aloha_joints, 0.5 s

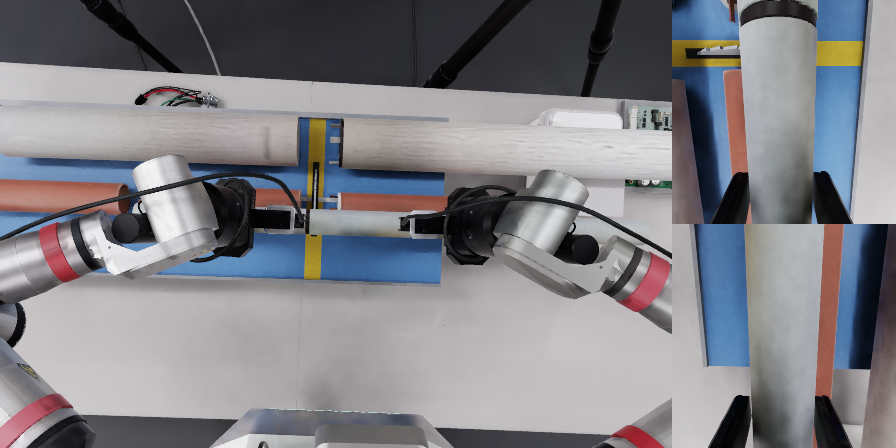R joints -67 -77 65 -117 97 -65 57, 301 -195 238, -3 19 -98, 100 1 -3, 42. L joints -64 67 -58 -118 -104 -73 -65, 297 155 239, -4 -19 -98, -100 -1 4, 43. Camera 309 23 1095, -1 -2 -100, 5 -100 2
[-1.124, 1.161, -1.005, -2.060, -1.814, -1.277, -1.126, 0.49, -1.176, -1.341, 1.134, -2.047, 1.691, -1.136, 0.991, 0.49]

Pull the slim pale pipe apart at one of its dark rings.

[-1.203, 1.136, -1.064, -1.979, -1.776, -1.255, -1.097, 0.00, -1.193, -1.321, 1.124, -1.967, 1.655, -1.150, 0.923, 0.00]
